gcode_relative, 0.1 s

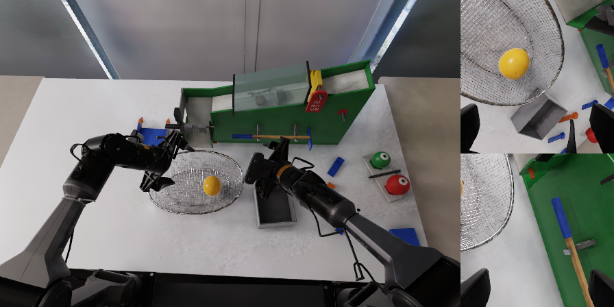R 343 -51 179, 62 39 -68, 78 -29 55, 82. L 293 168 234, 28 -41 -87, 73 -50 47, 95. Camera 3 0 875, 46 5 -89, 6 -100 -2

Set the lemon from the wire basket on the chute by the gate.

T1 G91 G1 X0.1 Y11.8 Z-5.2 A0.2 B3.1 C-0.8 S81.4
T2 G91 G1 X-2.3 Y11.6 Z2.1 A2.9 B-1.4 C-1.1 S95.2
